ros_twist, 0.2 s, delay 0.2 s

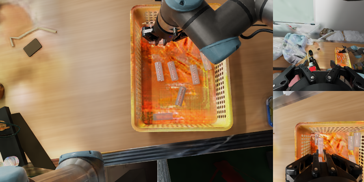R 506 121 72, 3 22 -98, -12 -97 -22, 21. L 258 619 707, 47 -4 -88, 0 -100 4, 88. Camera 220 114 906, 17 12 -98, -14 -98 -15

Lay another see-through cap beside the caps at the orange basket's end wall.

right_twist: {linear: {x: -0.001, y: 0.003, z: -0.049}, angular: {x: 0.00, y: 0.00, z: 0.00}}
right_gripper: {position: 0.000}
left_twist: {linear: {x: 0.000, y: 0.000, z: 0.000}, angular: {x: 0.00, y: 0.00, z: 0.00}}
left_gripper: {position: 0.088}
